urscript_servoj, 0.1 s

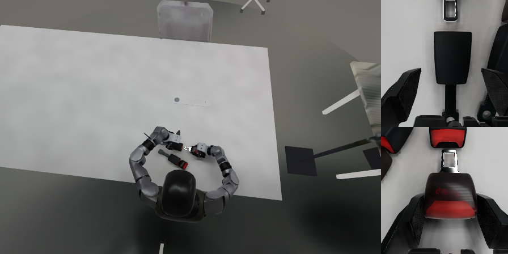R joints -40 -37 40 25 21 4 55, 292 -41 13, 12 80 -59, 99 -15 0, 51. L joints -74 49 -69 25 -19 15 -71, 311 91 51, -9 -40 -91, -99 16 2, 71. Camera 25 -26 1066, 38 3 -93, 10 -99 1
servoj([-0.7065, -0.6403, 0.6944, 0.4310, 0.3579, 0.0748, 0.9579]) # right
rq_move(97) # right
servoj([-1.2893, 0.8492, -1.2096, 0.4294, -0.3257, 0.2594, -1.2461]) # left
rq_move(34) # left

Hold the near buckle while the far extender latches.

servoj([-0.6955, -0.6457, 0.6938, 0.4193, 0.3616, 0.0714, 0.9597]) # right
rq_move(227) # right
servoj([-1.2828, 0.8851, -1.1984, 0.3548, -0.3370, 0.2883, -1.2229]) # left
